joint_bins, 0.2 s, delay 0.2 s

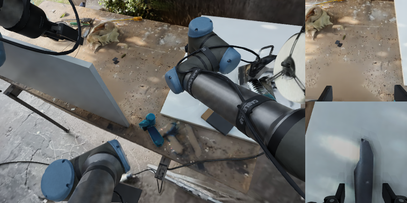R joints -38 -131 -76 -64 92 31, 553 106 36, 0 0 -100, 34 -94 0, 58. L joints -45 -53 -111 -85 73 40, 368 449 408, 47 2 -88, 2 -100 -2, 87. Camera 79 0 753, 40 32 -86, 36 -92 -18

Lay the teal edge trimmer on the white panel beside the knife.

128 131 130 123 128 128 192 128 128 128 128 128 128 253
